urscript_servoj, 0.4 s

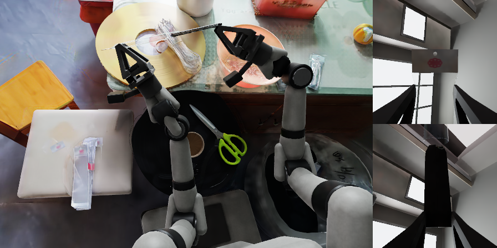R joints -17 8 10 -115 -88 -57 4, 541 -54 271, 50 83 27, -66 15 74, 29. L joints 9 -16 -16 -122 82 -27 -12, 556 187 226, 71 45 53, -66 17 73, 42. Camera 150 173 719, 34 -18 -92, -22 -97 11
servoj([-0.2924, 0.1450, 0.1727, -2.0072, -1.5290, -1.0018, 0.0672]) # right
rq_move(173) # right
servoj([0.1642, -0.2865, -0.2852, -2.1335, 1.4385, -0.4673, -0.2057]) # left
rq_move(135) # left

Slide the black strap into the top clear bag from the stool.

servoj([-0.2847, 0.1158, 0.1289, -2.0163, -1.5622, -0.9768, 0.0561]) # right
rq_move(211) # right
rq_move(169) # left
